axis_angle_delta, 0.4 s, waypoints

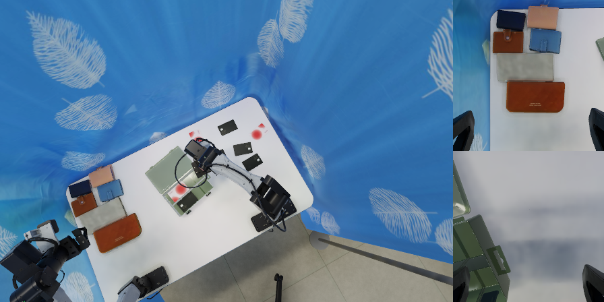R 315 -162 96, 12 1 -99, -4 -100 -1, 96. L 268 356 321, 48 0 -88, 1 -100 0, 98. Camera 106 -144 1192, 20 -9 -97, -46 -89 -1

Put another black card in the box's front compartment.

right position: 1.6 -16.0 0.6; rotation: -0.15 -0.74 -0.66 19.3; gripper: 9.8
left position: 0.0 0.0 0.0; rotation: 0.23 -0.97 -0.05 0.1
